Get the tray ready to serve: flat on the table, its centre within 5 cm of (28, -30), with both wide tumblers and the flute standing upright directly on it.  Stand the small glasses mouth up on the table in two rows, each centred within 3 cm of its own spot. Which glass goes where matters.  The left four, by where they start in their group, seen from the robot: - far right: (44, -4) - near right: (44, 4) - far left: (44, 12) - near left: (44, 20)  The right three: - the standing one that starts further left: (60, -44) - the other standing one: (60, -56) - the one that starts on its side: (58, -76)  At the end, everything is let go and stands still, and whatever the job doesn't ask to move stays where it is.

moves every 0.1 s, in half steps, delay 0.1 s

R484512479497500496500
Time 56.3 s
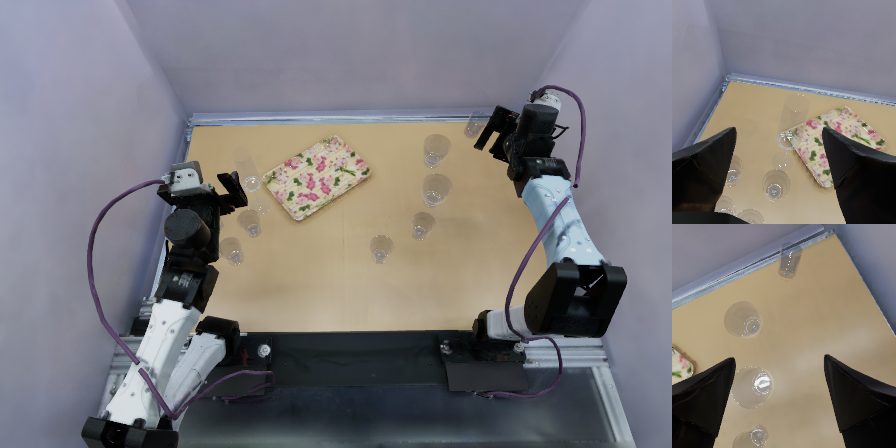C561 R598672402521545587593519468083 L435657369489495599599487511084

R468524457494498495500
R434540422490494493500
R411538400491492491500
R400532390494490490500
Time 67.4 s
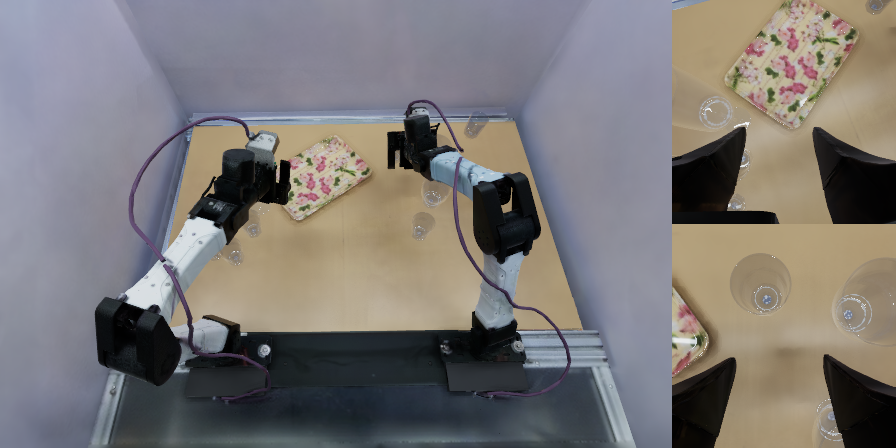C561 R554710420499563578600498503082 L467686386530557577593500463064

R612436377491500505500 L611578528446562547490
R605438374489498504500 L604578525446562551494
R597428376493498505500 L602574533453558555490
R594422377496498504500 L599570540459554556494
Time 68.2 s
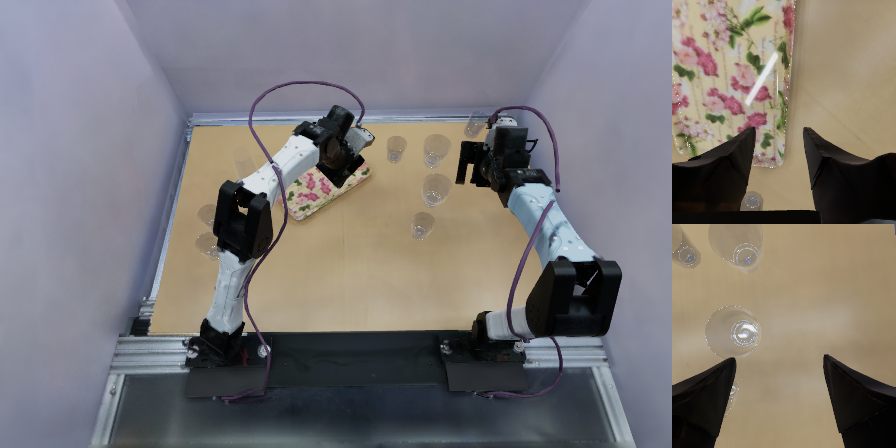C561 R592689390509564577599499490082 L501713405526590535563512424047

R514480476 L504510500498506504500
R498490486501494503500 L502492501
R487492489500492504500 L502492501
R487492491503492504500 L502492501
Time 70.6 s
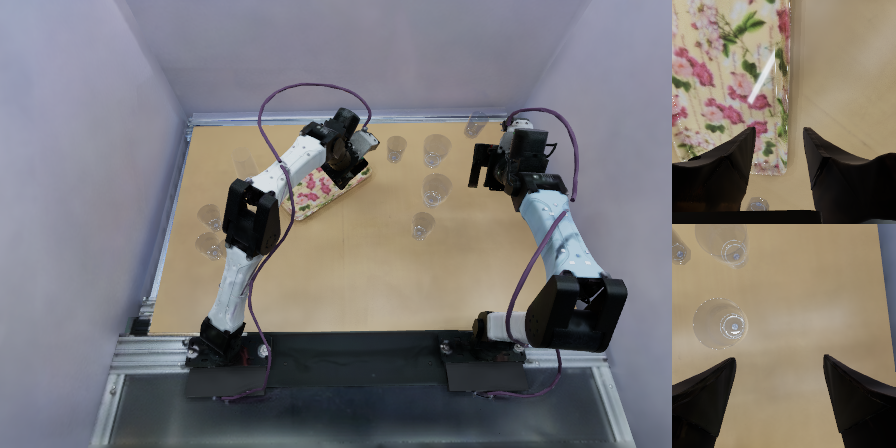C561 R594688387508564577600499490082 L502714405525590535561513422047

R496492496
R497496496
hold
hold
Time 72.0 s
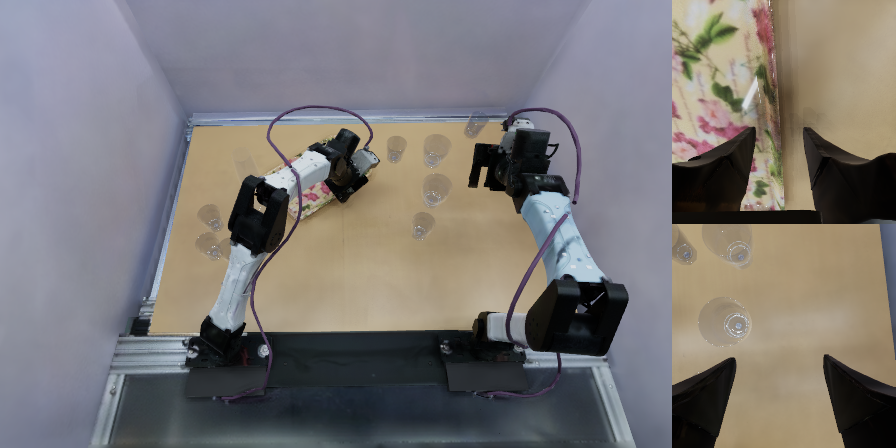C561 R594687387507563577600500491082 L503733406527591532557512419047

L495524506500498496500
L494526504
L491526500496498498460
L491522500496498498460
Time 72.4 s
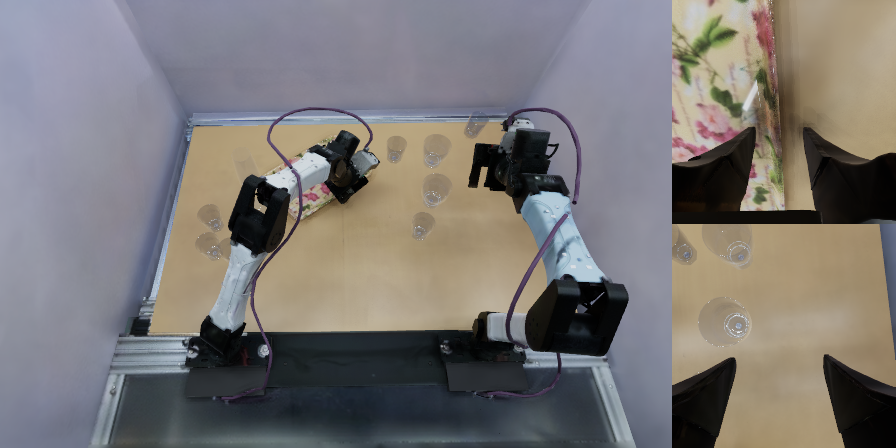C561 R594687387507563577600500491082 L504734407528590533557512419036

L491518500497498496465
L494518495496498496489
L493518496496498496489
L494518495496498496489
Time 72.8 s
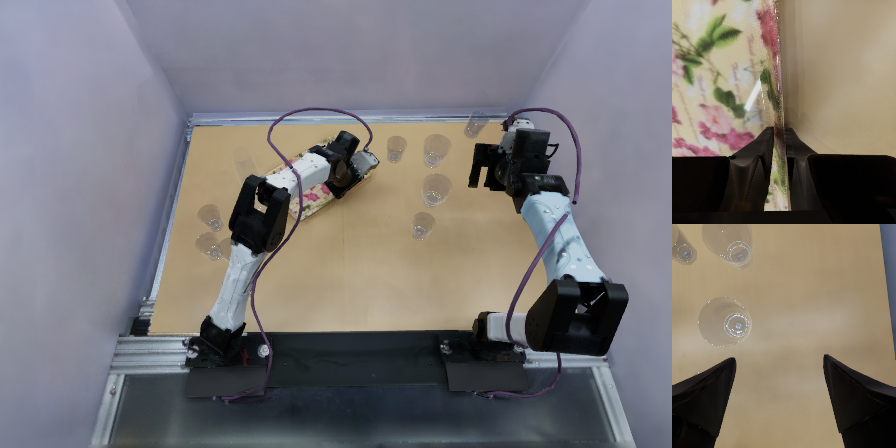C561 R594687387507563577600500491082 L503734407527590534557513419012

L503502477498504495490
L511484459501508494490
L519482425502512492490
L523480395501516494490
L530482363500518496490
L534484345499518497490
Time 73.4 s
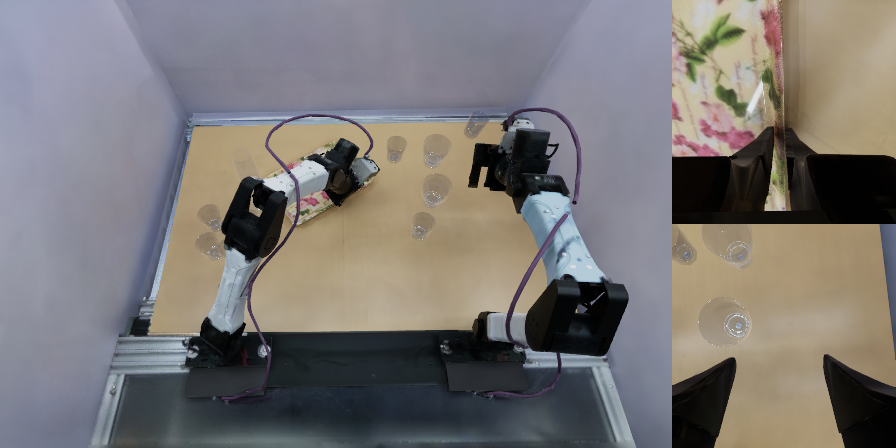C561 R594687387507563577600500491082 L504734397529590534552515416011

L536486342498516495490
L533486342498512495491
L533488344497508492491
L532488346497504492491
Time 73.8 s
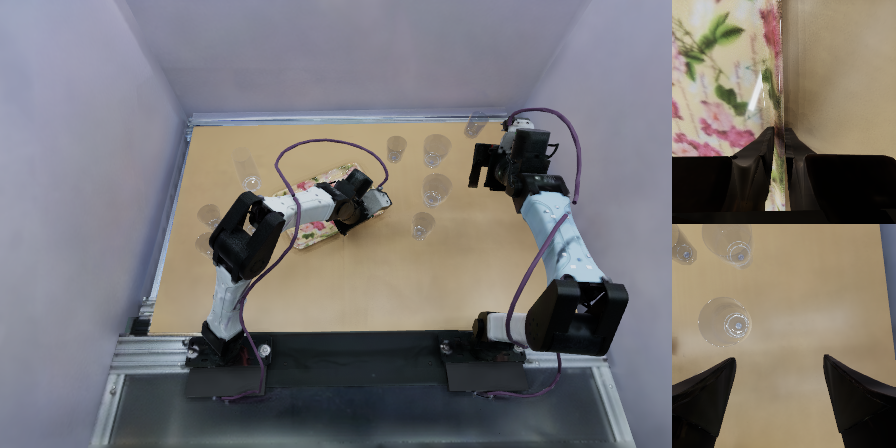C561 R594687387507563577600500491082 L509734372530590530541516410010

L533488349495502491491
L534490354495500491491
L528490380495498491491
L523490404497494492491
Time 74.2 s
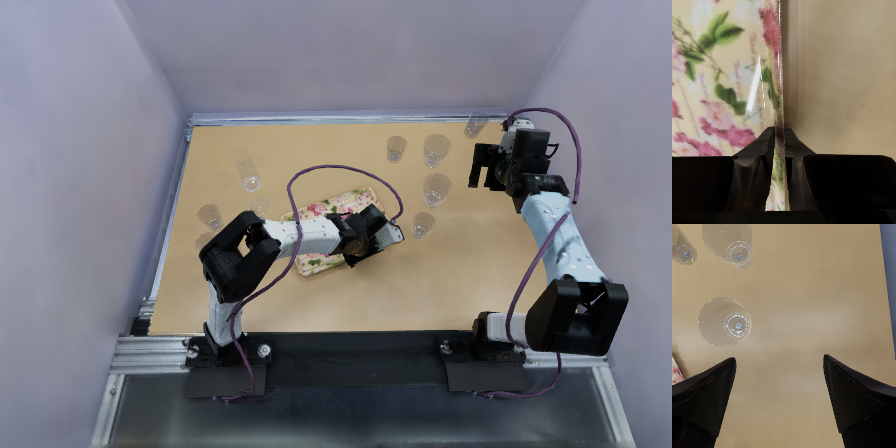C561 R594687387507563577600500491082 L515734350532591527534516407010

L513492433497494492491
L509494451496496494492
L503492468496496494492
L500492478495496493492
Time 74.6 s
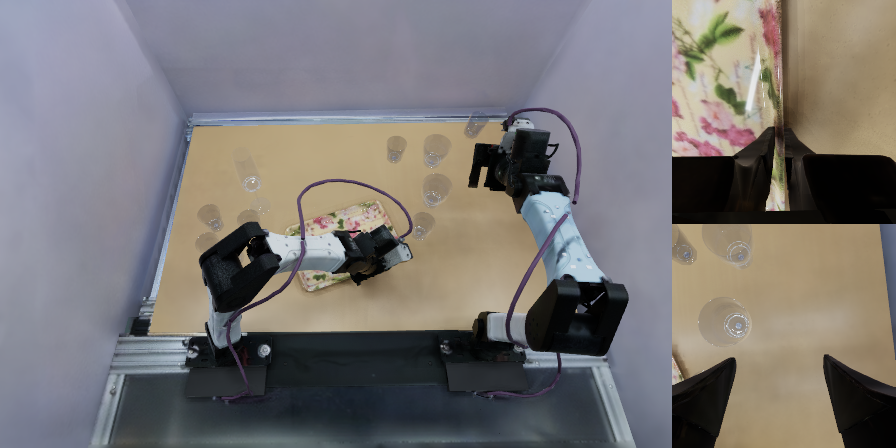C561 R594687387507563577600500491082 L518734342532591527533516407009

L497492483495494493492
L496492485495494493492
L496492485495494493492
L496492485495494493492
L496492485495496493492
L496494485495496493492
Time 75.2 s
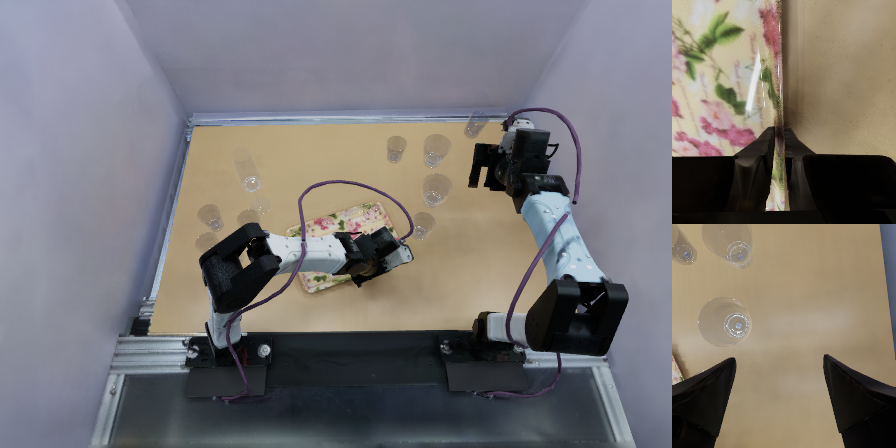C561 R594687387507563577600500491082 L517734342532591527533516407009

L499494488496496494492
L502496492496496494492
L501496494496496494492
L501496494496496494492
L501496494496496494492
L503496495496496494492
L503496495496496494492
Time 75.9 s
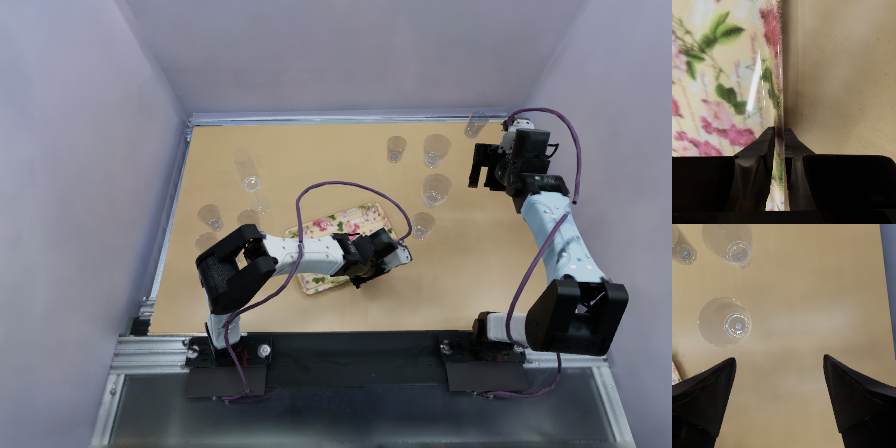C561 R594687387507563577600500491082 L517733341532591527534515407009

L503496495496498494492
L504498496498498495492
L504498496498498495492
L504498496498498495492
L506498496498498495492
L506498496497498496492
L506498496497498496492
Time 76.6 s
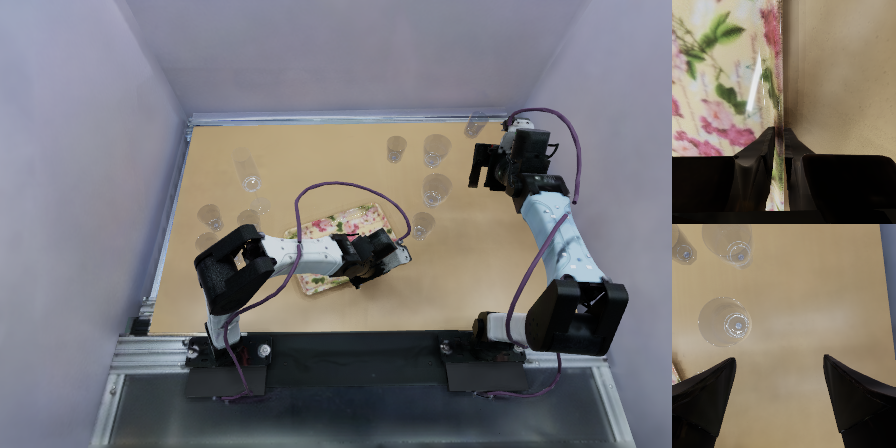C561 R594687387507563577600500491082 L516733341532591527534515407009

L506498496497498496492
L506498496
L506498496498498495492
R478522505479478505490 L506498496497498496540
R455544509460458514490 L506498496497498496540
R437560533440436517473 L494468490496488496535
R425564552431424517480 L482438487496478498500
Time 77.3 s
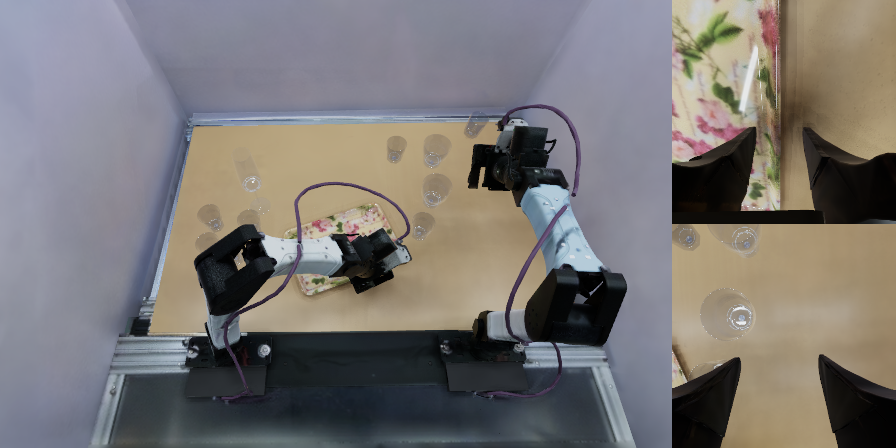C561 R590692389496573568600503503068 L517733339533591525537512408048

R430566566441428511475 L453402492502466492500
R438568565453438506488 L430376501507458486500
R453560537470458503490 L397376523514452480507
R465546516483476503500 L362398534518448482507
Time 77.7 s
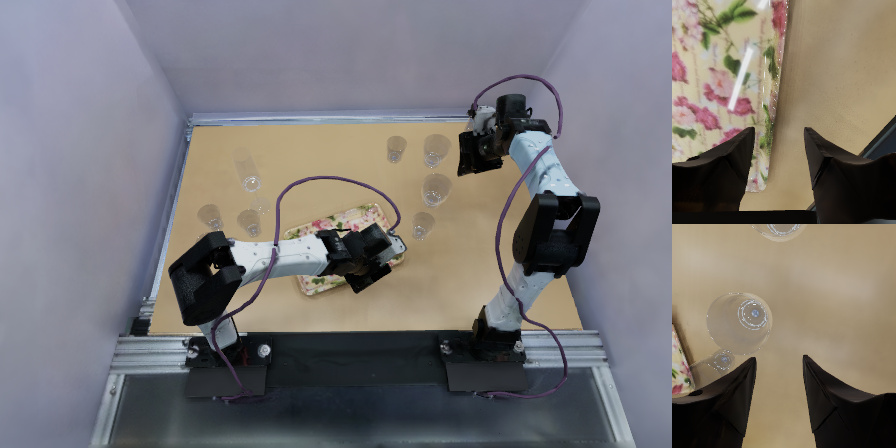C561 R585703403477587543595511528043 L512716336540586530552506415050

R477522497492486503500 L334428543517444488511
R484502496496492503500 L328442546517444493506
R483502498498492504500 L336440543517446493509
R483502498498492504500 L340438543519448494505
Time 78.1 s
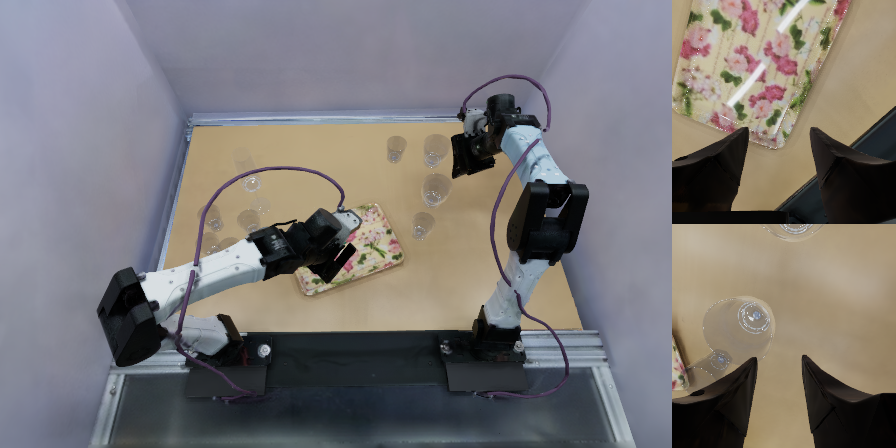C561 R584706403477588541595511530042 L489702342541578547574502433061

R483500498498494504500 L346436540520452492509
R483502498496494503500 L352438538519456494505
R483502498496494503500 L355434540523456494509
R484500496496494503500 L359428542523458494505
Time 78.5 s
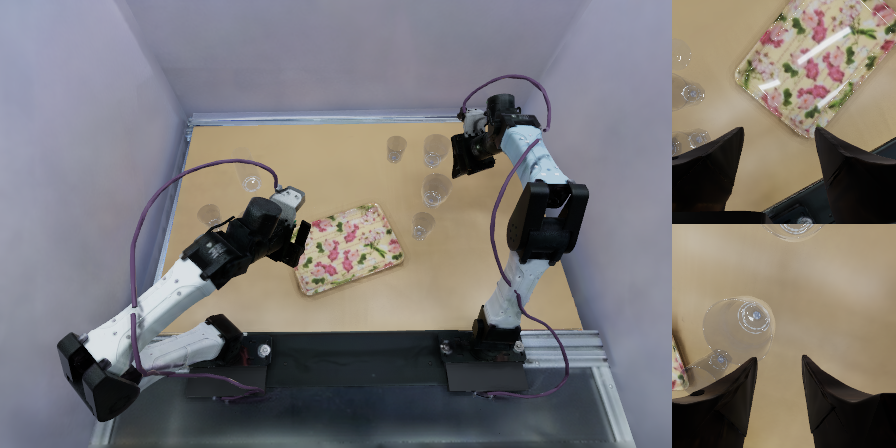C561 R584706403476588541595511530042 L467688348533566567590498457070

R483500498498494504500 L362422543526458497509
R484500496496494503500 L361414547529458496505
R483500498496494503500 L379410547531464500507
R483500498496494503500 L390412546530468502500
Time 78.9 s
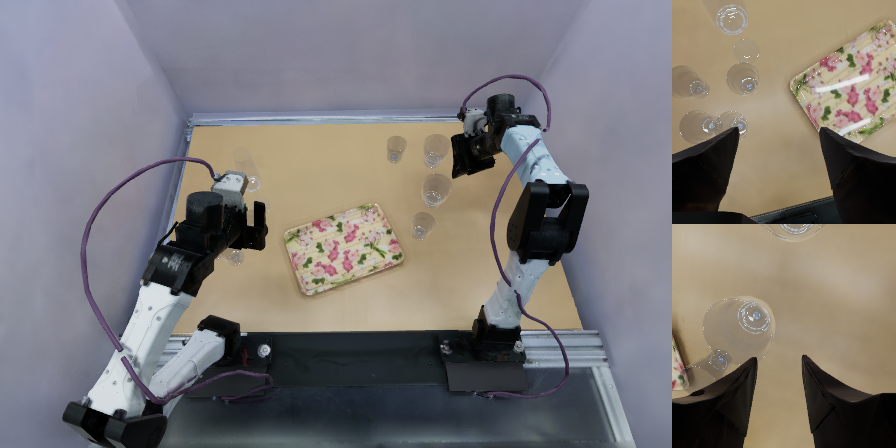C561 R584706403476588541595511530042 L444678353515556582599495486079

R483500498498494504500 L420434536523478507500
R483502498496494503500 L435450532517482511500
R484502496496494503500 L459464529514490512500
R483502498496494503500 L474470525512496512500
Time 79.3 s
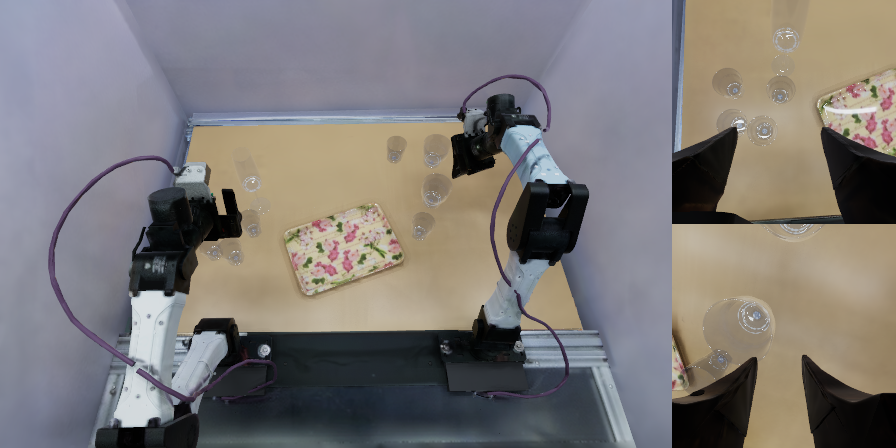C561 R584706403476588541595511530042 L434674355504552586600494499082

R483500498496494503500 L484468523512500512500
R483500498498494504500 L484470523510500512500
R484502496496494503500 L484470523510500512500
R483502498496494503500 L484470523510500512500
R483500498496494503500 L485468522512500512500
R484502496496494503500 L485468522512500512500
R483502498498494504500 L485470522512500512500
R484502496496494503500 L484470523510500512500
R483500498496494503500 L484472523510500512500
R483502498496494503500 L484472523510500512500
R483500498498494504500 L485470522512500512500
R484502496496494503500 L485470522510500512500
R483502498496494503500 L485470522510500512500
R483500498496494503500 L484472523510500512500
R483500498498494504500 L485470522510500512500
R483502498498494504500 L485470522512500512500
R484502496496494503500 L485470522510500512500
R483502498496494503500 L485470522510500512500
R483502498496494503500 L484472523510500512500
R483502498496494503500 L485470522510500512500
R483500498498494504500 L485470522512500512500
R483500498498494504500 L485470522510500512500
R484500496498494504500 L485470522510500512500
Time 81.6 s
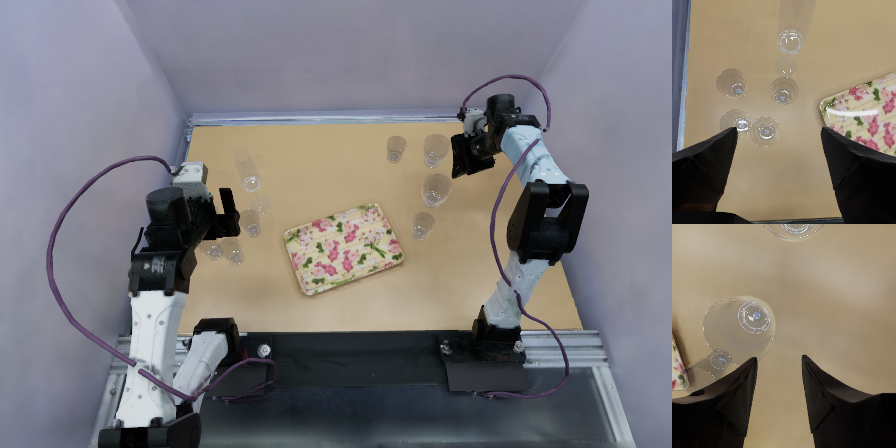C561 R584706403476588541594511531042 L434673355504551586600494499082

R486502497496494503500 L484472523510500512500
R486502497496494503500 L485470522510500512500
R476522508500494504500 L485470522512500512500
R464544518505496507500 L485470522510500512500
R469568518504498502500 L485470522510500512500
R476588513501500498500 L484472523510500512500
R484578510499500497500 L485470522510500512500
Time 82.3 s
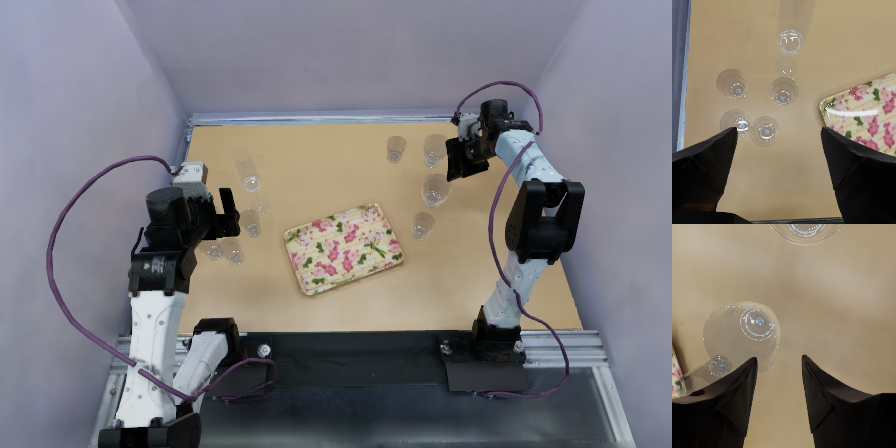C561 R580713404475588540594512533042 L434673355504551586600494499082

R489562508499502497500 L485470522512500512500
R493544505 L485470522510500512500
R493534501498502499500 L485470522510500512500
R494526499498502499460 L485472522510500512500
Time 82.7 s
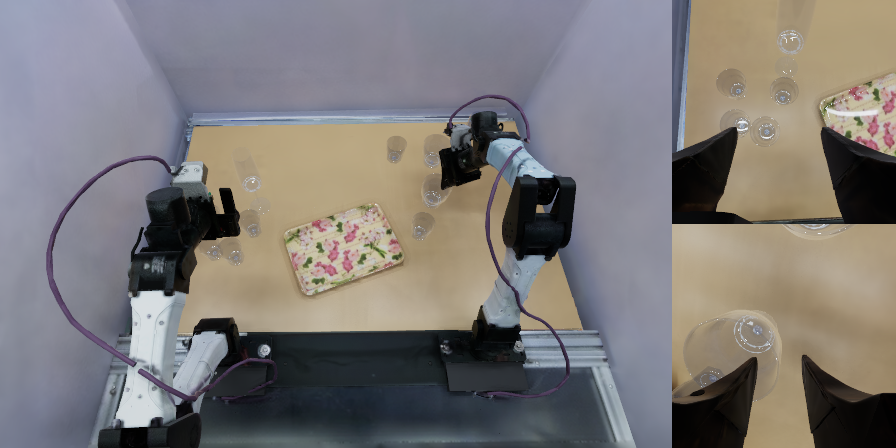C561 R580720404475588539594512533042 L434673355504551586600494499082

R494518499496502498460 L485470522510500512500
R494516499496502498470 L485470522512500512500
R495516497 L485472522510500512500
R495516497 L485470522510500512500
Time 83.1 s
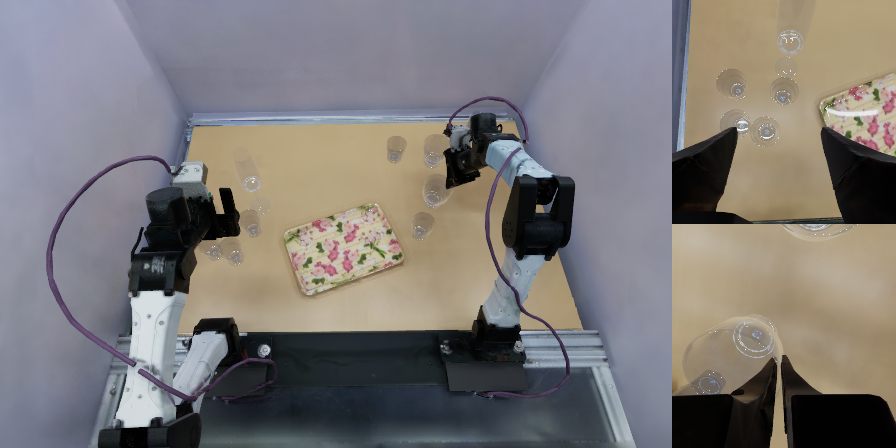C561 R580721404475588540594512533005 L434673355504551586600494499082

R495516497 L484472523510500512500
R494482477487500498496 L485472522510500512500
R493448456479500498496 L485470522510500512500
R485398450480502499496 L485470522510500512500
R478350458487504500496 L485472522510500512500
R449336459500504500496 L485470522512500512500
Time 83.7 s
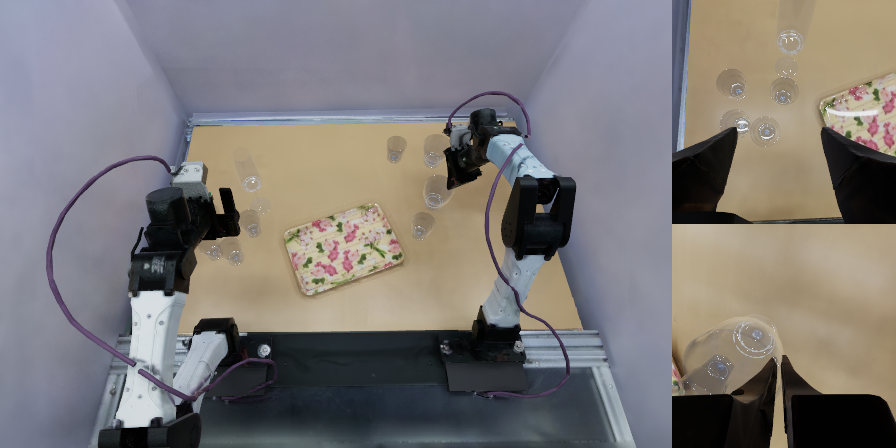C561 R578713401475591533594514532005 L434673355504551586600494499082

R421334452509502500496 L485470522512500512500
R385376434515500501496 L485472522510500512500
R366416429519500503496 L484472523510500512500
R361466420516502504496 L484472523510500512500
